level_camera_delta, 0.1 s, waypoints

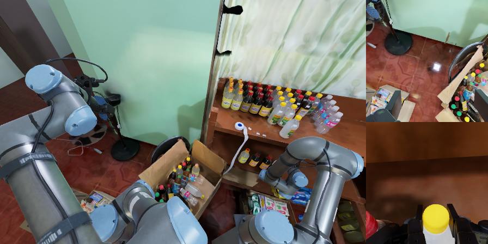R 820 1068 600, 28 57 78, 94 0 -34, 31. L -347 492 489, 1 88 48, 100 -1 1, 88. Camera 1237, 2 74 68, 100 -3 0

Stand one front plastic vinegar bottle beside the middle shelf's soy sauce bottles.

R499502499500500500475
